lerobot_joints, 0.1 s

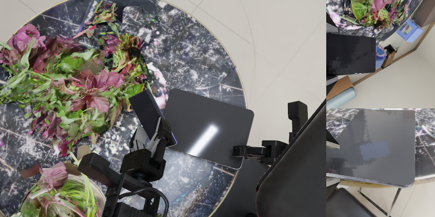R joints 28 -51 69 -124 -99 -44 -18, 98 -109 32, 53 36 -77, -63 -43 -64, 46. L joints 20 38 -22 -127 70 29 1, 303 19 186, 48 -81 -34, -41 -55 73, 67. Camera 200 96 898, 16 -17 -97, -73 -68 0
{"right_j1.pos": 28.5, "right_j2.pos": -51.2, "right_j3.pos": 69.4, "right_j4.pos": -123.6, "right_j5.pos": -98.7, "right_j6.pos": -44.1, "right_j7.pos": -17.6, "right_grip.pos": 43, "left_j1.pos": 19.7, "left_j2.pos": 38.4, "left_j3.pos": -22.5, "left_j4.pos": -127.1, "left_j5.pos": 69.9, "left_j6.pos": 29.4, "left_j7.pos": 0.7, "left_grip.pos": 63}

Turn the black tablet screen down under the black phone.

{"right_j1.pos": 31.5, "right_j2.pos": -53.4, "right_j3.pos": 70.4, "right_j4.pos": -124.9, "right_j5.pos": -97.8, "right_j6.pos": -45.9, "right_j7.pos": -15.3, "right_grip.pos": 43, "left_j1.pos": 17.3, "left_j2.pos": 40.8, "left_j3.pos": -25.8, "left_j4.pos": -129.5, "left_j5.pos": 64.2, "left_j6.pos": 32.9, "left_j7.pos": 2.4, "left_grip.pos": 24}
